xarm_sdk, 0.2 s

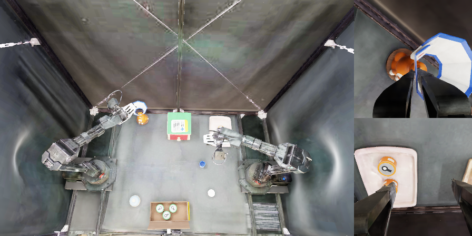R 162 -207 169, 11 0 -99, -1 100 0, 64. L 351 293 162, 60 -8 -79, 53 -71 47, 1. Camera -212 17 1258, 43 -1 -90, 1 -100 1
right.set_servo_cartesian([162.0, -206.6, 169.4, -179.8, 6.5, -179.5])
right.set_gripper_position(738)
left.set_servo_cartesian([350.7, 293.3, 162.1, 149.3, -22.6, 49.4])
left.set_gripper_position(16)

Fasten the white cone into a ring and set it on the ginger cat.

right.set_servo_cartesian([162.1, -206.6, 169.2, -179.7, 6.4, -179.4])
right.set_gripper_position(739)
left.set_servo_cartesian([346.8, 294.9, 127.4, 150.1, -21.6, 49.6])
left.set_gripper_position(0)
